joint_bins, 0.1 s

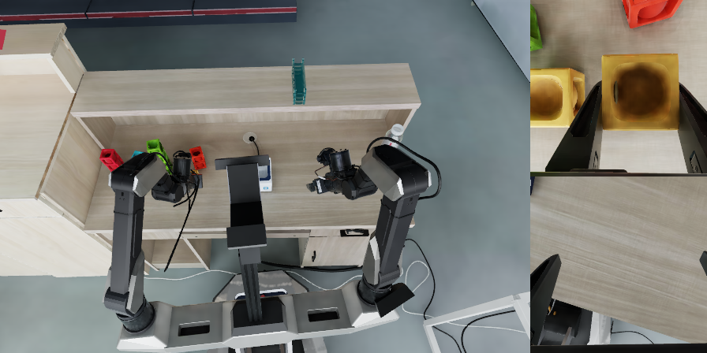R joints 14 95 -26 -30 -2 -1, 326 -256 140, 54 18 -82, 22 -97 -6, 106. L joints -20 127 -51 -41 13 -7, 445 207 49, 64 -6 -77, -10 -99 0, 44. Camera -190 -30 1108, 50 -3 -87, -10 -99 -2

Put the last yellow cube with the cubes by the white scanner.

128 128 128 128 128 128 255 129 130 129 124 128 128 71
